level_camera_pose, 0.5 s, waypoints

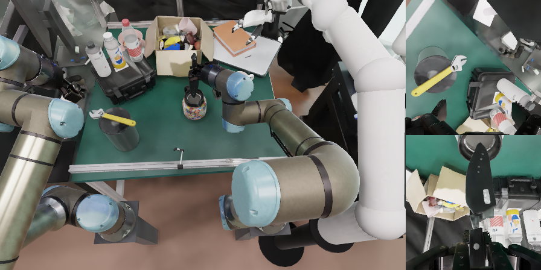R -30 734 679, -48 50 72, -82 3 -56, 20. L -424 632 511, -2 89 46, -63 -37 68, 88. Camera 1054, 0 89 46, 100 0 0
R492684420452550572418503444020 L394658378498589546437463568088

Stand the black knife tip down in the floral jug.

R494698418451548573418502443000
